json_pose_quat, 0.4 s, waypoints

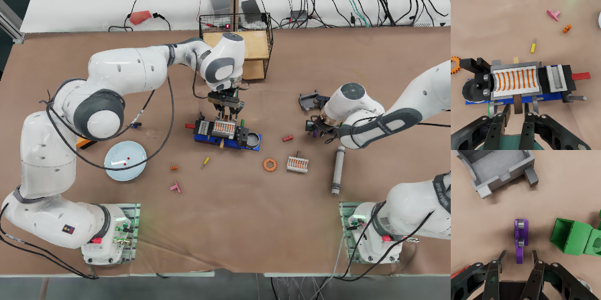R 380 -358 16, 1 0 -100, -18 -98 0, 47. L 433 43 102, -34 7 -94, 26 96 -3, 25. Camera -57 34 1055, 33 2 -94, -1 -100 -2
{"right": {"position": [0.380, -0.358, 0.016], "rotation": [0.002, 0.996, -0.089, 0.005], "gripper": 0.047}, "left": {"position": [0.433, 0.043, 0.102], "rotation": [0.176, -0.133, -0.975, -0.010], "gripper": 0.025}}

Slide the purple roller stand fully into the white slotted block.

{"right": {"position": [0.379, -0.359, 0.016], "rotation": [0.003, 0.996, -0.088, 0.005], "gripper": 0.007}}
